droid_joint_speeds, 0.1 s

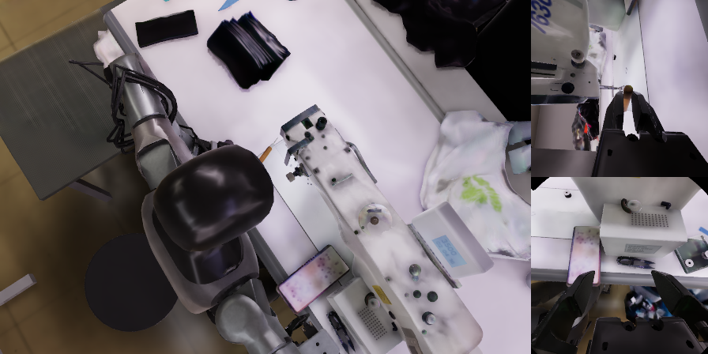R joints 62 -107 39 -29 49 -63 -33, 76 -264 93, 67 6 -74, 8 -100 0, 81. L joints -31 88 -103 -39 30 22 45, 145 106 63, 67 -63 -39, -45 6 -89, 11. Camera 55 -92 1051, 10 16 -98, 85 -53 0

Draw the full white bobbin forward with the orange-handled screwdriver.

[0.00, 0.00, 0.00, 0.00, 0.00, 0.00, 0.00, 0.00, 0.03, -0.10, 0.02, -0.05, -0.08, 0.10, -0.01, 1.00]
